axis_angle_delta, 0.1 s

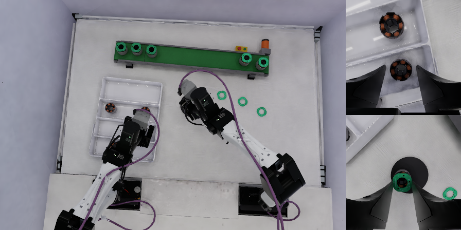R 356 14 71, 44 46 -77, 72 -69 0, 39. L 245 216 41, 61 -21 -77, -32 -95 0, 66. Camera 159 77 1064, 15 1 -99, 5 -100 0

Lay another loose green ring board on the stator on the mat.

right position: 0.0 0.2 -0.3; rotation: 0.69 -0.22 -0.69 0.5; gripper: 0.0
left gripper: 6.6
